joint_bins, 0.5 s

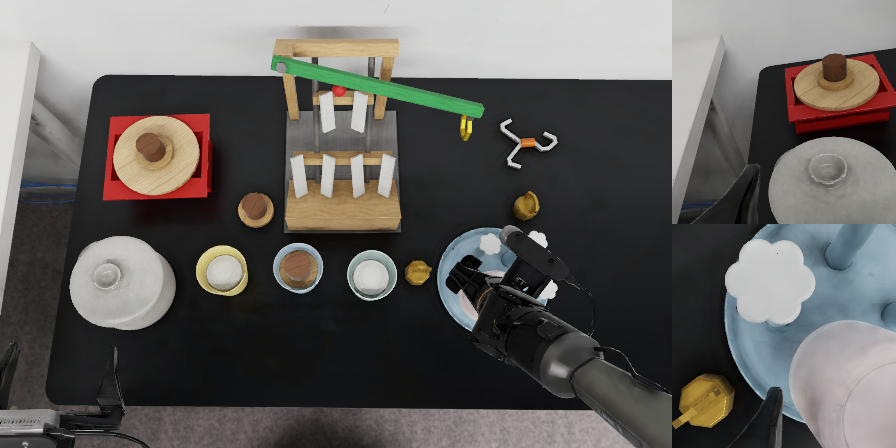R joints 29 95 -35 -40 33 103, 258 -236 129, 27 -25 -93, -65 -76 2, 86. L joints 2 0 5 1 18 8, 177 305 241, 94 4 -33, -2 -98 -18, 100. Camera 149 -6 859, 28 -1 -96, -2 -100 0

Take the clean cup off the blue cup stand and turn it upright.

128 130 129 123 126 135 219 128 128 128 128 128 128 255
